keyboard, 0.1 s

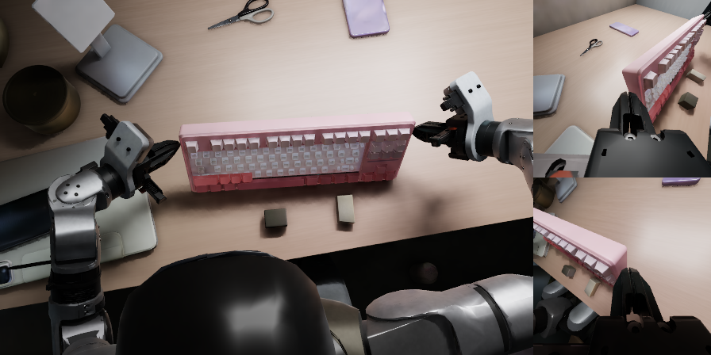R 238 629 217, -58 73 36, 78 37 51, 0. L -143 621 191, 62 51 59, 71 -5 -70, 0. Camera 735, 0 98 22, 100 0 0

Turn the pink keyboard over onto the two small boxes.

R> d2 r1 s9 i6 L> s9 i6 j1
